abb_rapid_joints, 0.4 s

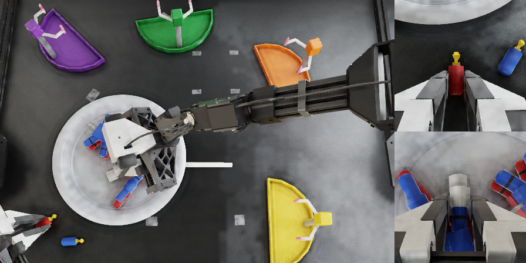R joints -6 36 1 58 20 -77, -7 142 38, -23 66 -71, 94 35 2, 19. L joints -72 5 63 52 51 -152, -110 287 23, 38 -53 -76, -81 -58 0, 13. Camera -160 2 802, 28 0 -96, 0 -100 0
T_ROB_R: MoveAbsJ [-5.6,36.2,1.1,58.4,19.6,-76.7], vmax, fine, tool0;
T_ROB_R: g_MoveTo 18.5;
T_ROB_L: MoveAbsJ [-72.2,5.3,62.6,52.2,50.7,-151.7], vmax, fine, tool0;
T_ROB_L: g_MoveTo 13.2;

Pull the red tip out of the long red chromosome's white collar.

T_ROB_R: MoveAbsJ [-5.5,37.4,1.5,58.4,19.7,-77.1], vmax, fine, tool0;
T_ROB_R: g_MoveTo 0.0;
T_ROB_L: MoveAbsJ [-72.6,7.5,62.7,54.1,49.3,-154.2], vmax, fine, tool0;
T_ROB_L: g_MoveTo 0.0;
